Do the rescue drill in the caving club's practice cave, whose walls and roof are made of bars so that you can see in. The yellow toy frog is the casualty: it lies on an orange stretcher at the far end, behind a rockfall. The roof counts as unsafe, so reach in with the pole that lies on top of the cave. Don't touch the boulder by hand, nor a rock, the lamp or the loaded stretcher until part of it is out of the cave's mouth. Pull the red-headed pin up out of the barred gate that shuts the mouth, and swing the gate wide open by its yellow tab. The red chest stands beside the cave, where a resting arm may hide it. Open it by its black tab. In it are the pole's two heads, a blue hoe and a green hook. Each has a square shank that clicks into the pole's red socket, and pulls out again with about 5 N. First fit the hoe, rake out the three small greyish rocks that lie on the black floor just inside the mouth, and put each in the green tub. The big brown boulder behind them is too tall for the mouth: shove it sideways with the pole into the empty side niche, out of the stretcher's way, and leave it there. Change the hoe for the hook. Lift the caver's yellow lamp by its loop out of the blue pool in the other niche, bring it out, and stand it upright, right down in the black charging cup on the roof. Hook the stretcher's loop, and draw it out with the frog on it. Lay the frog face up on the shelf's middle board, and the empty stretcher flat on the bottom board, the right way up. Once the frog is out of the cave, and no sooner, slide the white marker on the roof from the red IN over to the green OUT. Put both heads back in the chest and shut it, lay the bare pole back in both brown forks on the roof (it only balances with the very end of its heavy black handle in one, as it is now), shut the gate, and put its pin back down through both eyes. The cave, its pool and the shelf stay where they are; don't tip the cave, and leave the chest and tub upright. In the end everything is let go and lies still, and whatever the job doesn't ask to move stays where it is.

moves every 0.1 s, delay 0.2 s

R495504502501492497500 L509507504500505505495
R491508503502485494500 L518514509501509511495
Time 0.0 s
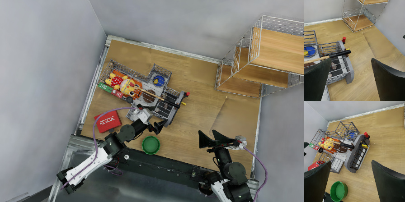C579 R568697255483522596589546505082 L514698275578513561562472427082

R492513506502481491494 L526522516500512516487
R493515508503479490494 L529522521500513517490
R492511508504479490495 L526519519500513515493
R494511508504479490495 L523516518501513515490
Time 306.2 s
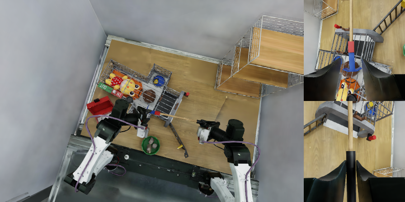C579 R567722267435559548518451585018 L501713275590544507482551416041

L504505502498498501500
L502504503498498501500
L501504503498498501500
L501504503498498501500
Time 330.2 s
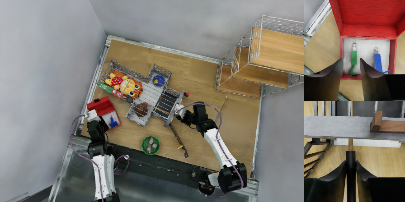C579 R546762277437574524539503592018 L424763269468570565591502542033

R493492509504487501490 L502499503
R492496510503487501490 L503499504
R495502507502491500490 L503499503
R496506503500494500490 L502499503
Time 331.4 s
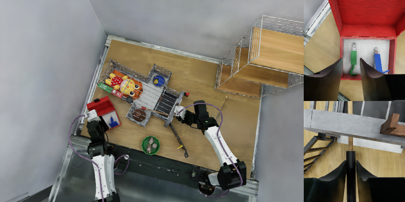C579 R546762276434573518529503596018 L424762269469569565591501542033

R508499506503509498490 L502500503
R507498508504507498490 L501500503
R506495511505506498490 L501500503
R505494512506505498490 L501499502
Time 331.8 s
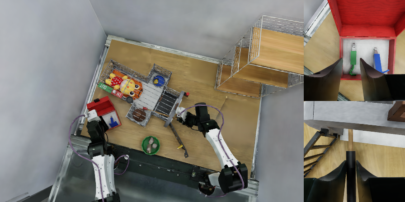C579 R547763273434573518533506594018 L424762269469569565591501541033

R505495511506505498490 L502499502
R504495511506504497490 L502500502
R504495510506504497490 L502500502
R504494511506504497490 L501500502
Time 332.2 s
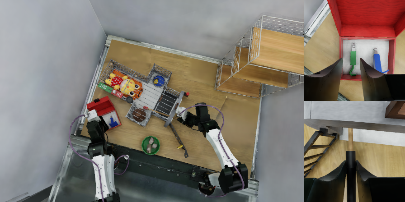C579 R547763274434573519534507594018 L424762270470569565591501541033

R504494511506504497490 L501500502
R504494511506504498490 L502500502
R504494511506504498490 L501499502
R504494511506504498490 L501499502
R504494510506504498490 L501499502
R504494510506504498490 L501499502
R503495510505503498490 L502500502
R503497509504503498490 L501499502
R503498508504503498490 L501499502
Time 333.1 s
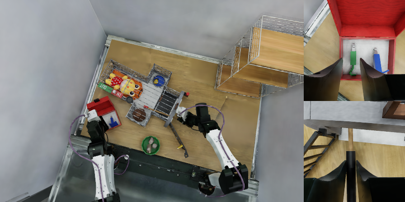C579 R547762274435573521535505593018 L424762270470569565591501541033

R503498508504503498490 L501500502
R503498508504503498490 L501500502
R503498507504503498490 L501500502
R503498507503503498490
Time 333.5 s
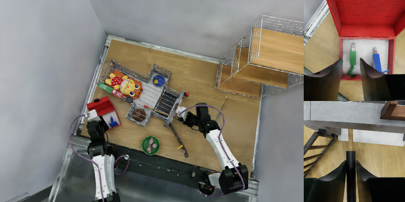C579 R547762274435573521535504593018 L424762270470569566591501541033

R503498506503502498490
R502498505503502498490
R502497505503501498490
R501497505503501499490
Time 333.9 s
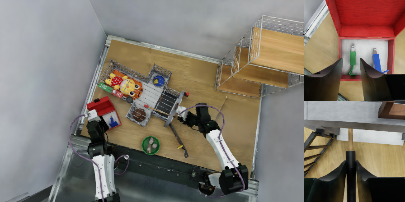C579 R548762275435573523536504593018 L424762270470569566591501541033

R501497505503501499490
R501497505503501499490
R501497505503501499490
R508498499502502499490 L499502501
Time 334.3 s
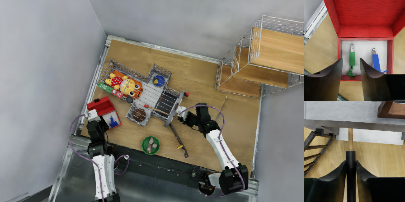C579 R548762275436573523537503593018 L424762270471569567592500540033

R515498493502503499490 L499504503501500501500
R527498484501505499490 L500510503
R534498479500507498490 L500514503
R527498484500505499490 L500511502
R527499481499504499490 L500510503
R528502477498504499490 L500509503
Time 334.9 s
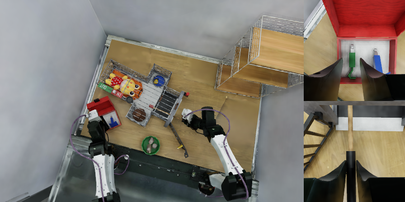C579 R554762271437573527542503591018 L424765270471569567592500540033

R534504471497505499490 L500512502
R536502468497506500490 L501513502
R534500469499504501490 L501514501
R531500468499503501490 L501514501
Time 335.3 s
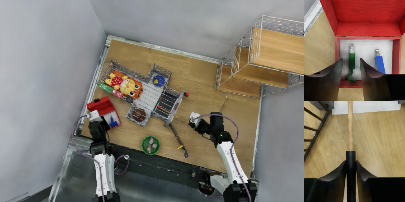C579 R566761265441574533551502586018 L424770270471568567592500540033

R529502466498502502490 L501510500500500500500
R527503465498502503490 L501505501
R526503465498501503490 L500500501500500500466
R525504464498501504490 L501501500499500500466
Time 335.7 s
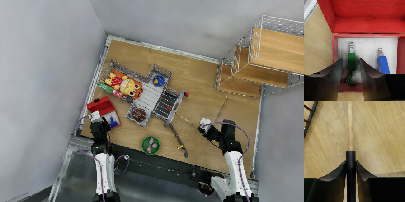C579 R579759257446574540559499581018 L424774270471568567592500540033

R527499470499504503490 L501501500499500500477
R529495475501507501490 L501501500499500500487
R518495482501504501490 L501501500499500500487
R507483489504503500490 L501501500499500500487
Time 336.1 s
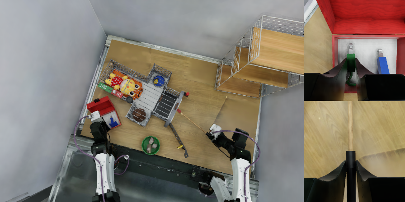C579 R591759249451574546567498575018 L424774270471568567592500540014

R498473493506501499490
R497462496509503497490
R496453500512503496490
R496449505512505495490
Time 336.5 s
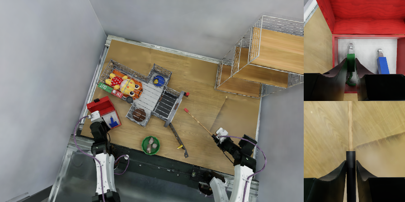C579 R597753246457572554571489570018 L424774270471568567592500540014

R495449507512505495490
R496465506507504497490
R495471508510503495490 L501497493496500499490
R495474511514501492490 L502493488493500498490
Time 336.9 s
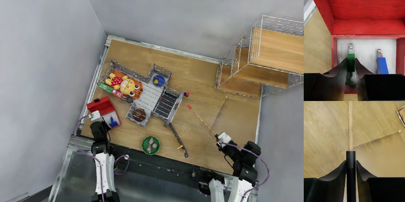C579 R595738247464565567572473564018 L424774271471568567592500539014

R494478515519498489490 L502482488493500498490
R495484519524496487490 L502471489494500498490
R497495522523495487490 L501461497499500499490
R498499525523493487490 L499456503503500500490
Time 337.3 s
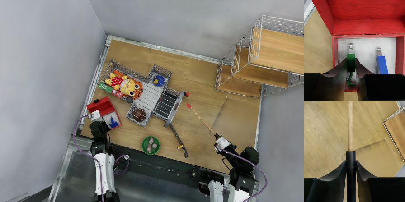C579 R592730247467557576569459560018 L425772269472571565592501539014

R501494524519495489490 L499467504504500501490
R501489526522494488490 L500478502
R498485528525492486490 L500489499
R494485529528490484490 L500492498
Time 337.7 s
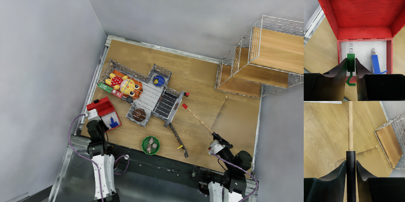C579 R590733250467548582562446557018 L425762270471570566592501539014

R492483529529489484490 L499490500
R491476530531488483490 L499490501
R489470530532488483490 L499489502
R488469528531488484490 L499489502
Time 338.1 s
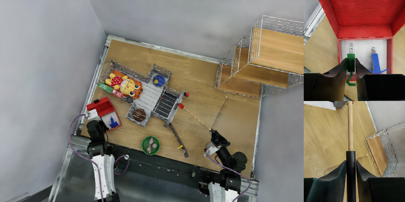C579 R588735255465535587551429549018 L425762269472570565592501539014

R487469527530488485490 L499489502
R488472525528490486490 L498489502
R488474523527490486490 L498489502
R487472521527491486490 L498489502
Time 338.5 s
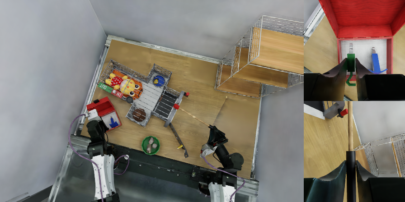C579 R585731260459521589538415537018 L425762269472570565592501539014

R487470519527491486490 L498489502
R486468518527492487490 L498489502
R485467517528492487490 L499490502
R484467517528492487490 L499492501
